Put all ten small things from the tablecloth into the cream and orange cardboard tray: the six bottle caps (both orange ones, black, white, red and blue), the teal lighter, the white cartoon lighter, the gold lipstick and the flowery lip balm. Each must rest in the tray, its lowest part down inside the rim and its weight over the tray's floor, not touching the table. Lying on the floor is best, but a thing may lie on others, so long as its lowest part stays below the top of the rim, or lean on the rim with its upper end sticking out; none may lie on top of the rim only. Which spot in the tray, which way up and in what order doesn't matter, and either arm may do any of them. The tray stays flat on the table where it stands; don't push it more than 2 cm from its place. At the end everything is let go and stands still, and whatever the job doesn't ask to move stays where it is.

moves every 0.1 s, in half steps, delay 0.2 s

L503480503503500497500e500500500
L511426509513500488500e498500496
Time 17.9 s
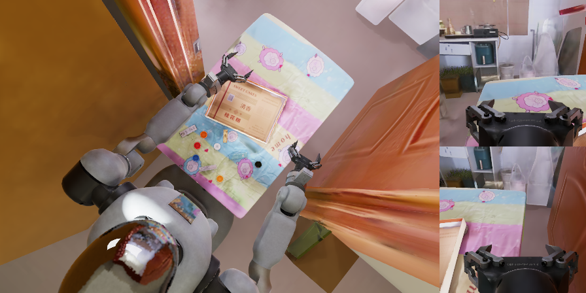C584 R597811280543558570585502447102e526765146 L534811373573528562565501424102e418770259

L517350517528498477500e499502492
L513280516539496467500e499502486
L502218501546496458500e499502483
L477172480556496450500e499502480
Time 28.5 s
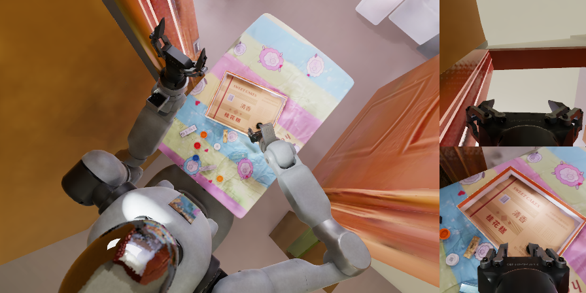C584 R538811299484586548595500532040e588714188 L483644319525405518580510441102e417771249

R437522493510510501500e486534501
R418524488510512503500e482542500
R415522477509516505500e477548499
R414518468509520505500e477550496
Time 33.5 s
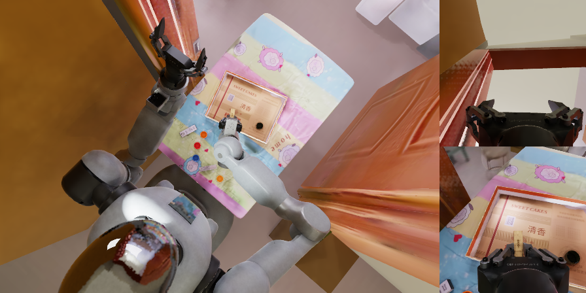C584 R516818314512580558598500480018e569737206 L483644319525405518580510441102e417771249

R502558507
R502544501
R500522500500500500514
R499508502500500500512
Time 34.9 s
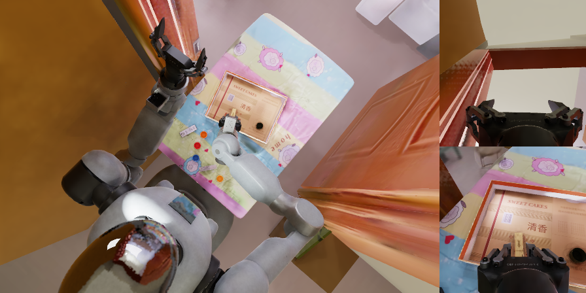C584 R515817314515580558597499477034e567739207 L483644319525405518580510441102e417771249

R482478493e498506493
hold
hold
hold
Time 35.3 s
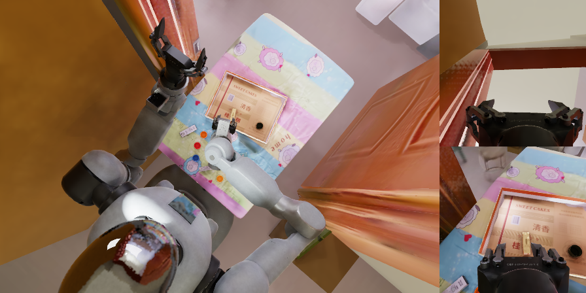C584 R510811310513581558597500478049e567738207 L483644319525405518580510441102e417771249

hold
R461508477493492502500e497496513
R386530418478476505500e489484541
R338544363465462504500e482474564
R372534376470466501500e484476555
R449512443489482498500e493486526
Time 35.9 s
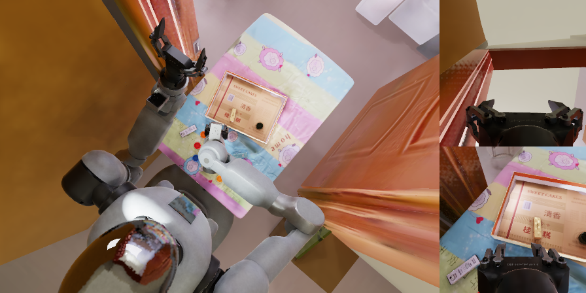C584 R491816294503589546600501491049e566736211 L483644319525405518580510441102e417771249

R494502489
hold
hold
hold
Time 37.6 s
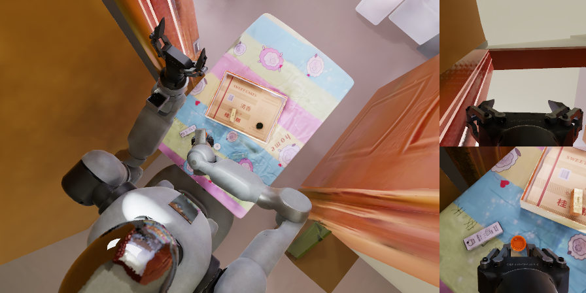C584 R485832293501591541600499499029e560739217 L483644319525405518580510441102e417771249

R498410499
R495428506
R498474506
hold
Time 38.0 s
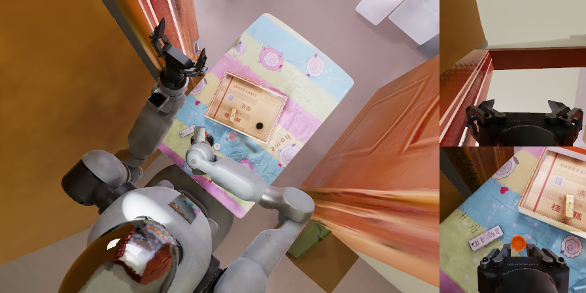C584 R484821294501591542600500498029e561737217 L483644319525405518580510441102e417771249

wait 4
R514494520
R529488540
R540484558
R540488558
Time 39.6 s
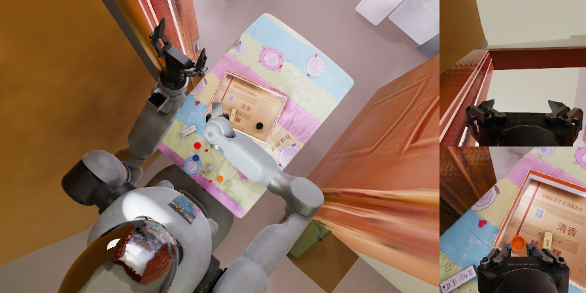C584 R501821317500591541600500498029e563726226 L483644319525405518580510441102e417771249

R512548510
R505538504
R499520502500500500514
R497508500500500500513
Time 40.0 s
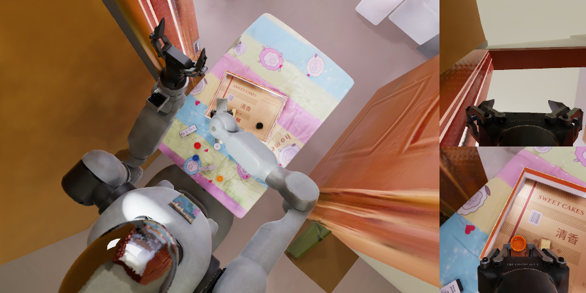C584 R504830321501591541600499498029e561725228 L483644319525405518580510441102e417771249

R496500502502498501511
R497500503
hold
hold
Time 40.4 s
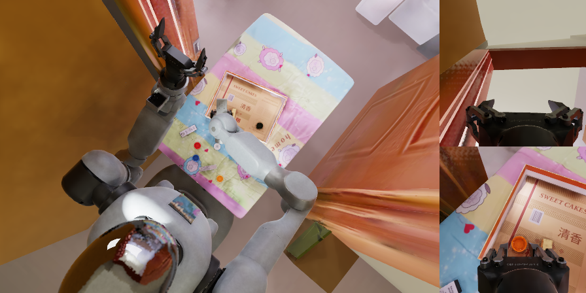C584 R504831321501591541600500499040e561726228 L483644319525405518580510441102e417771249

hold
R499456489
R498412477
R490394460502500501509
R486402443502498501509e548446481
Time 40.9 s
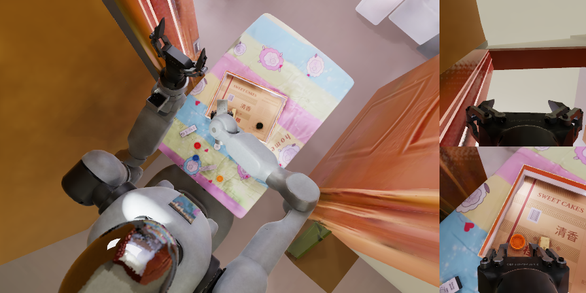C584 R505821317502591541600499497041e565722227 L483644319525405518580510441102e417771249

R486446459500498503506e529462491
R494478489
hold
hold
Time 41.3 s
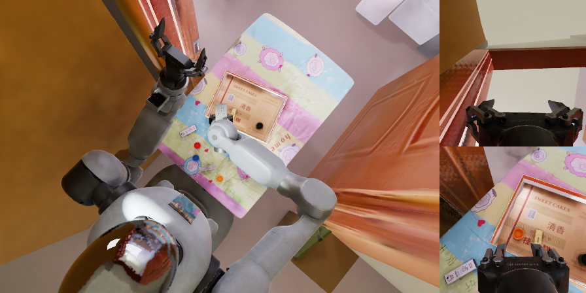C584 R503811311501591541600500498048e570715225 L483644319525405518580510441102e417771249

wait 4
R483508464492490501500e505476510
R465524378472474499500e509422529
R479534303454466495500e509378539
R507524324460474492500e504394532
R518508418482488493500e501448514
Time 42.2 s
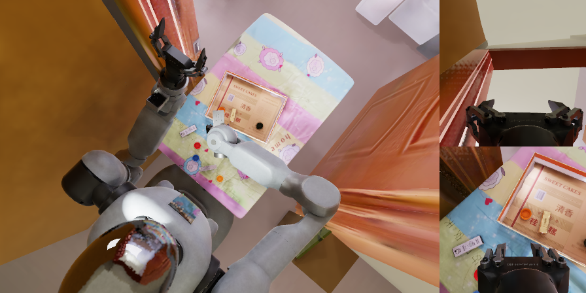C584 R498816288496597523599502511048e571706228 L483644319524405518580510441102e417771249

R506500484
hold
hold
hold
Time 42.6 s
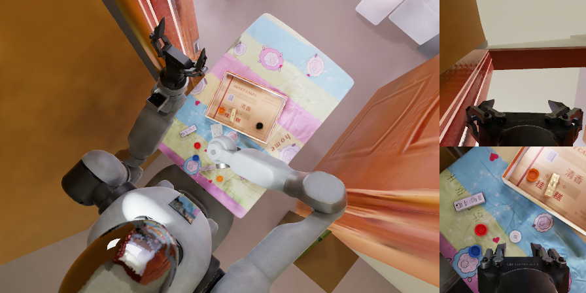C584 R501817278498599515599500516048e572697231 L483644319524405518580510441102e417771249

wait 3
R497526503
R495552506
R496566505
R498564506
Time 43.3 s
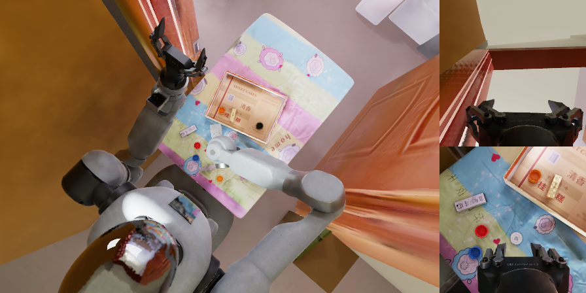C584 R500821279498599515599500517048e571699231 L483644319524405518580510441102e417771249

R500550506e491552492
R500538503e495546488
R500518503499504502460
R502504504499502502460
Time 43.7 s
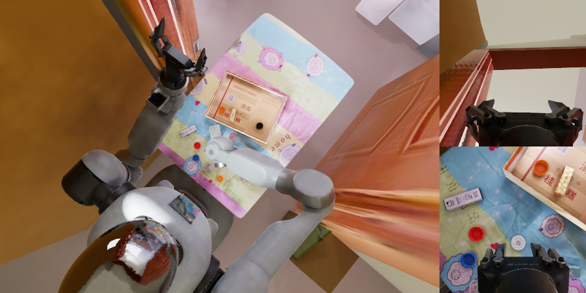C584 R499832279498599515599499517048e568707232 L483644319524405518580510441102e417771249

R500500503500502500462
R503500503500502500473
R500500503500502500473
R499500502500502500473
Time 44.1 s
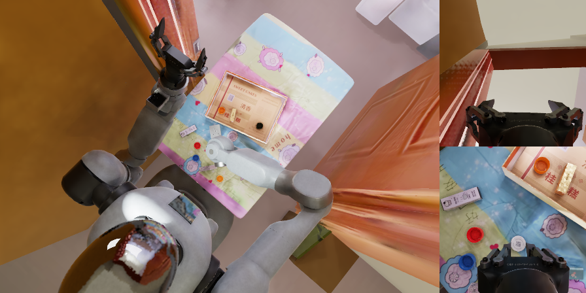C584 R500832280498599515599500517028e568709231 L483644319524405518580510441102e417771249

R502456501
R500410500
R499428507
R499474504
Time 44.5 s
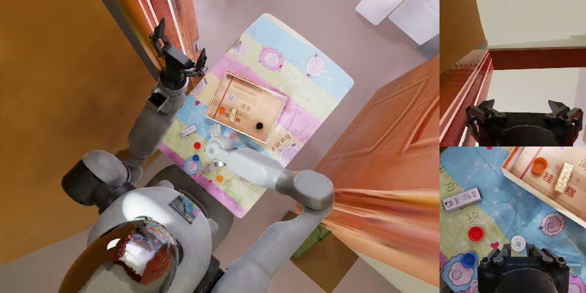C584 R500824279498599514599500515028e569707231 L483644319524405518580510441102e417771249

hold
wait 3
R521494518503506500490
R541486538504514501490
R554484554507518501490
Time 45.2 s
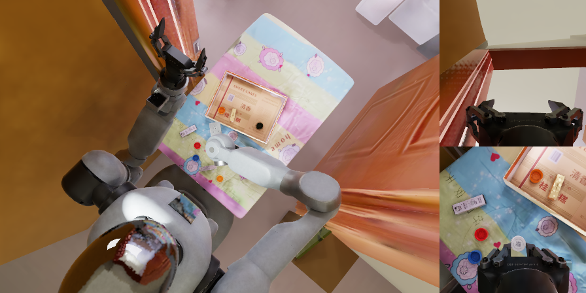C584 R500821280498599515599500515028e571702230 L483644319524405518580510441102e417771249

R555486558507518501490
R554492554507518501490
R555496555507518501490
R554498557507518501490
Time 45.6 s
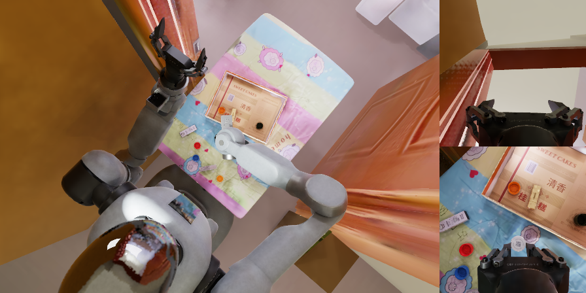C584 R511819290500598519600500503028e574700227 L483644319524405518580510441102e417771249

R555498558507520498490
R554504554507520498490
R551512551507518501490
R536538538507514501490
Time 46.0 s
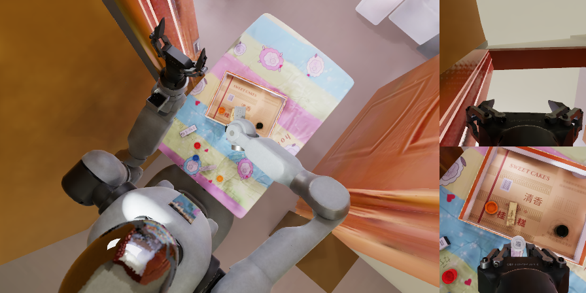C584 R522819301503597523599499490028e574701226 L483644319524405518580510441102e417771249

R526558525506514500490
R508560507500508500490
R502548504
R500524506501500498514
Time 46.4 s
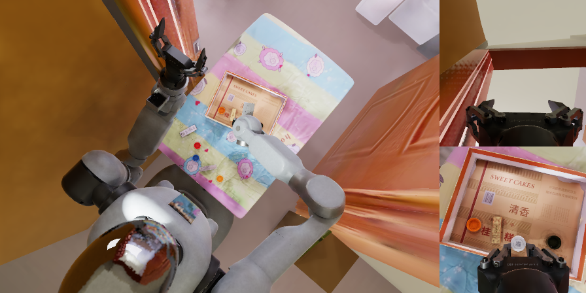C584 R528828306505597525598500481028e573706226 L483644319524405518580510441102e417771249

R500508503500500500514
R497500503502500501511
hold
hold
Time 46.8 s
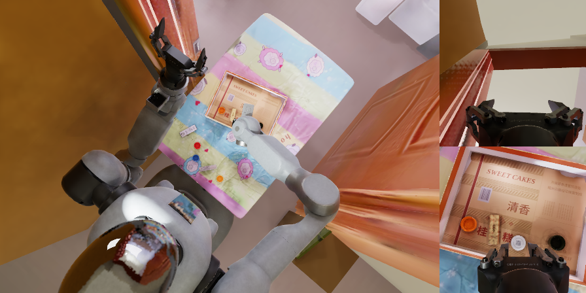C584 R528831306505597526598500481039e572709227 L483644319524405518580510441102e417771249

hold
hold
R488458495
R479414487
R459396483502498501510
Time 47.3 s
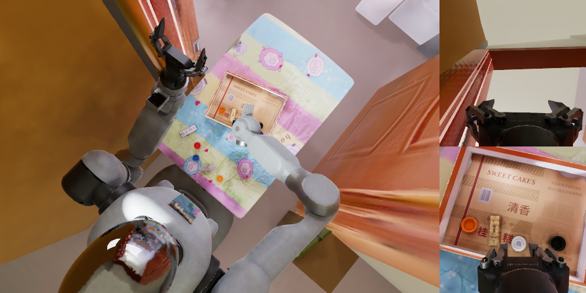C584 R528829305506597525598499481039e573706227 L483644319524405518580510441102e417771249

R444404473502498501510
R457446479500498500507e508490494
R483480496e502504494
hold
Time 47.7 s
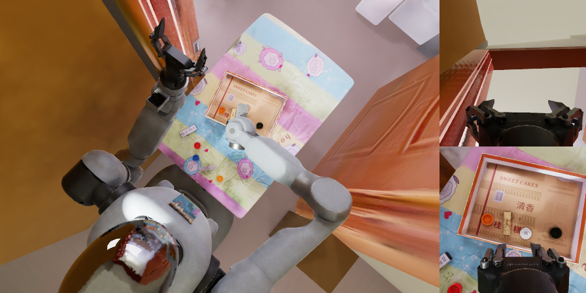C584 R519811302505596526598500481048e575700225 L483644319524405518580510441102e417771249

hold
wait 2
R451520465498486499500e490530502
R337548395497458497500e462590510
R234546337497438503500e433638511
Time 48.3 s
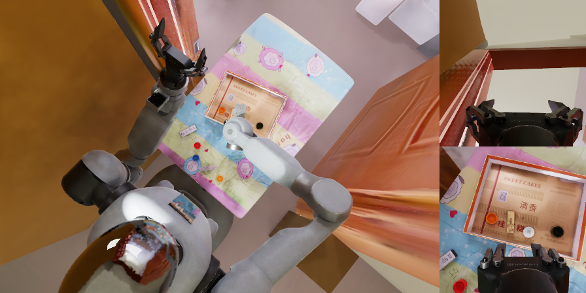C584 R518812300507596527599498484049e573705225 L483644319524405518580510441102e417771249

R301520385498458509500e451594508
R376494430502476510500e467556501
R454492479506490502500e486526498
R463498479499494504500
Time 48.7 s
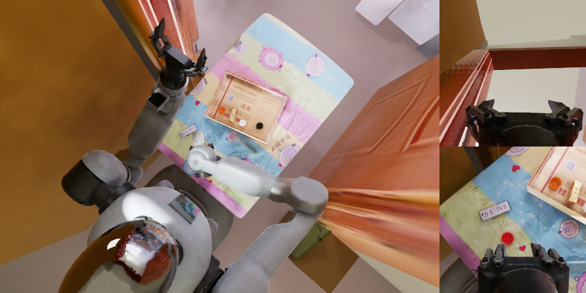C584 R483817279499596528599498513049e566720226 L483644319524405518580510441102e417771249

hold
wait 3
R496524507
R495550515
R497564513
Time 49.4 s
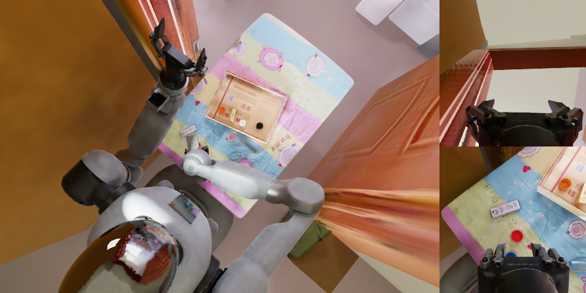C584 R478818278496596528599500516049e564724226 L483644319524405518580510441102e417771249

R500564513
R499548510e485536487
R500536506e487532484
R497518503500502500460
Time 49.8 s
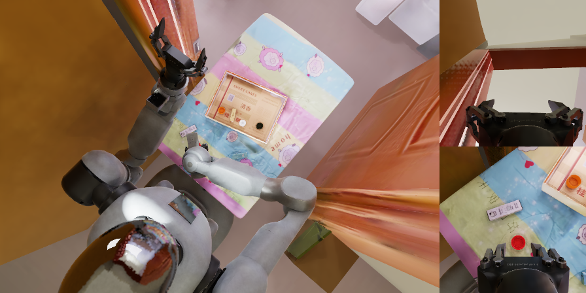C584 R478830280496596528599499516049e561728226 L483644319524405518580510441102e417771249

R500506503500500500460
R499500502502500501462
R499500502502500501472
R500500500500500500472
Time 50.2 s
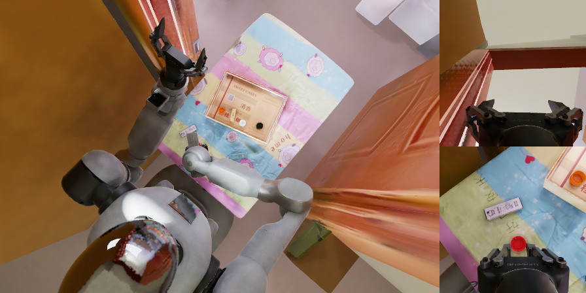C584 R477832281496596528599499516028e560731225 L483644319524405518580510441102e417771249

R498500499500500500472
R498454499
R498410499
R496428507
R498474506
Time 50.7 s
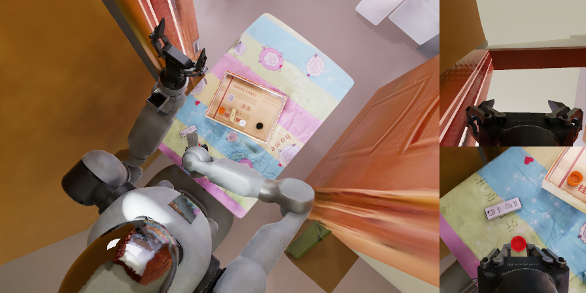C584 R478824280497596527599499515028e561730225 L483644319524405518580510441102e417771249

hold
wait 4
R524494515
R545486531
R559486542
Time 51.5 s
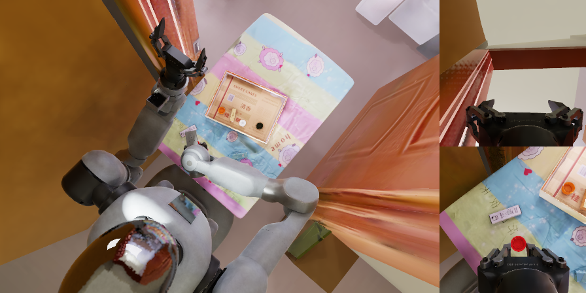C584 R478821281496596527599500517028e563726226 L483644319524405518580510441102e417771249

R559490542
R559494542e525452505
R559496545e522446511
R563498543
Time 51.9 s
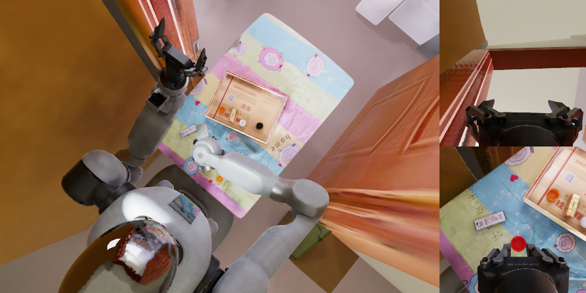C584 R490818290495596528599500516028e569719225 L483644319524405518580510441102e417771249

R564502539
R563502541
R561500542e510448513
R560498544e507440519
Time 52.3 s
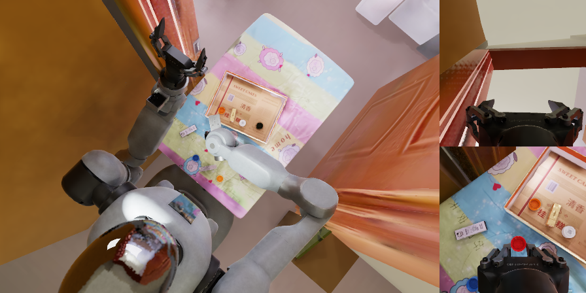C584 R502818297495596527599500516028e572711226 L483644319524405518580510441102e417771249

R566498546
R563502541
R561502539e500462513
R563504541e497456519
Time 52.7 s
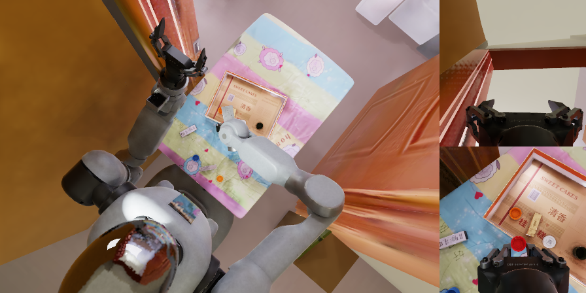C584 R511818304495596528599500517028e573704228 L483644319524405518580510441102e417771249

R563504543
R560516541
R557526535
R546542529e480498523
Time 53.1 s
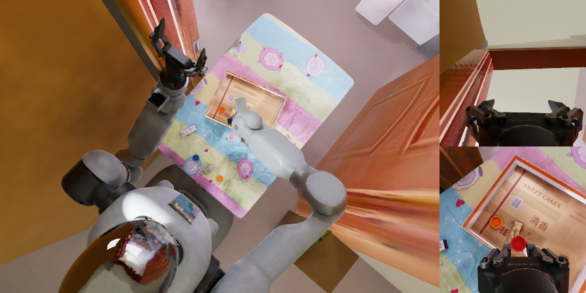C584 R523819312495596528599500516028e572699230 L483644319524405518580510441102e417771249

R536554523e474506528
R524546515
R516538509
R503522503500500500514
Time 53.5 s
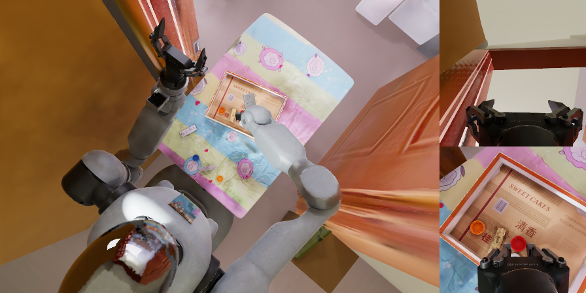C584 R530829317496596528599499516028e569700233 L483644319524405518580510441102e417771249

R500508503500500500513
R499500504500500500511
hold
hold
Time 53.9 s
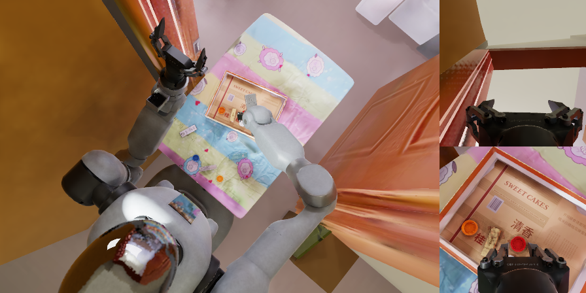C584 R531830317496596528599499515039e568702233 L483644319524405518580510441102e417771249

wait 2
R491458492
R483414483
R467396471502498501509
R456406457502498501509e524422484
